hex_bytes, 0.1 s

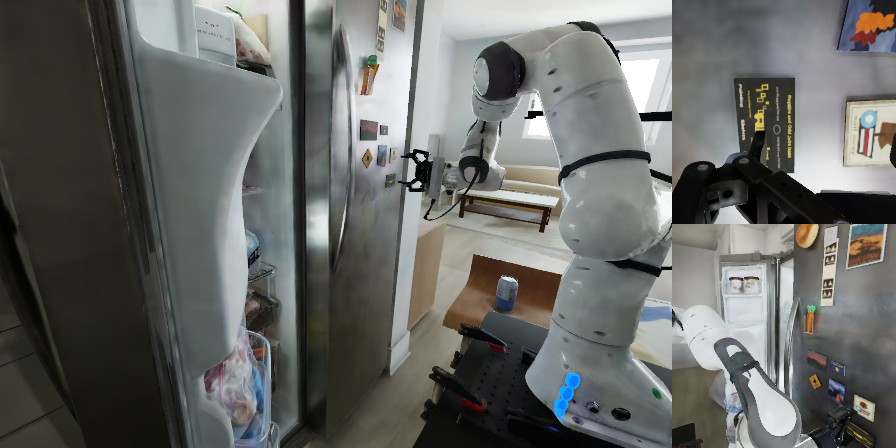R 240 155 1203, -84 0 54, 2 -100 5, 88. Camera 1241, 1 30 95, 100 -3 0

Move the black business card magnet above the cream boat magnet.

8027B6832800800800000
